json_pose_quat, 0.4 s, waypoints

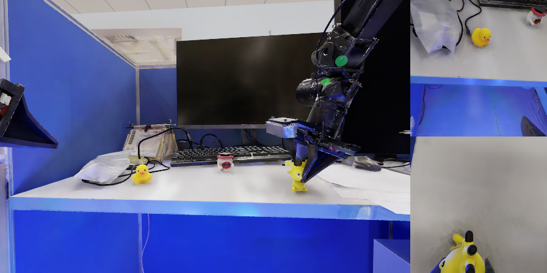R 349 -201 38, 9 35 -93, 98 14 15, 28. L 205 229 105, 86 -27 -43, -19 -96 22, 88. Camera -39 -3 129, 100 -1 -4, -1 -100 0
{"right": {"position": [0.349, -0.201, 0.038], "rotation": [0.080, -0.635, -0.750, -0.168], "gripper": 0.028}, "left": {"position": [0.205, 0.229, 0.105], "rotation": [0.145, 0.846, -0.022, 0.513], "gripper": 0.088}}

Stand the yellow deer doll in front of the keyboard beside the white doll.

{"right": {"position": [0.350, -0.201, 0.061], "rotation": [0.080, -0.640, -0.744, -0.172], "gripper": 0.000}}
